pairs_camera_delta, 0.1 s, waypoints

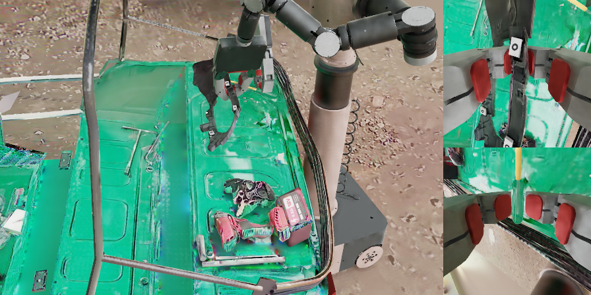R 154 -192 2159, 10 99 0, -21 2 98, 13. L 19 -168 2006, -17 55 82, 96 -7 25, 8. Camera 1344, 0 -76 -65

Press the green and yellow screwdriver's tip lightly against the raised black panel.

R: position x=+10 y=+10 z=-4 rotation rx=-1.6 ry=-14.3 rz=-3.3 | L: position x=-2 y=-5 z=+6 rotation rx=+0.2 ry=-0.1 rz=+0.0
